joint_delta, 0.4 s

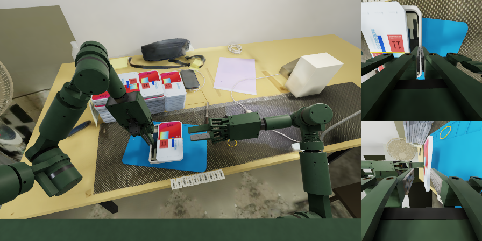R joints 126 -103 89 86 66 -95 -149, 459 -45 97, -1 98 -22, 0 -22 -98, 38. L joints -134 -103 137 -100 -39 124 106, 458 111 59, 0 -22 -98, -3 98 -22, 3. Torso joints 48. Base. Head 0 50. Camera 114 1 588, 64 0 -77, 0 -100 0

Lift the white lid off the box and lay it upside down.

R500500500500500500500502 L507514461464478499514497 B500500500
